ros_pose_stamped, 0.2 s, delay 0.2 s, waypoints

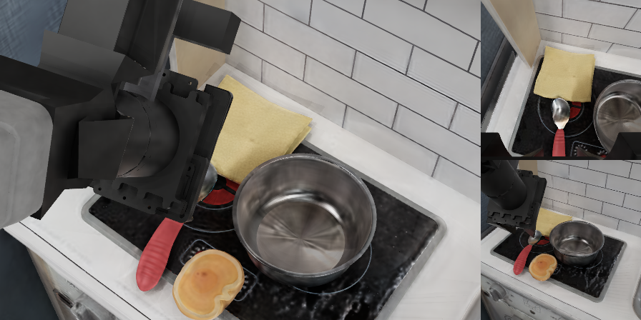R 337 82 71, 59 13 -80, 23 -97 1, 41. Camera 102 -170 596, 46 34 -82, 60 -80 0
pose: {position: {x: 0.3373, y: 0.0816, z: 0.0713}, orientation: {x: -0.942, y: -0.110, z: -0.315, w: 0.033}}
gripper: {position: 0.0412}

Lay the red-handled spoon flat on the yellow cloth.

pose: {position: {x: 0.3298, y: 0.0862, z: 0.0447}, orientation: {x: -0.947, y: -0.124, z: -0.294, w: 0.033}}
gripper: {position: 0.0415}
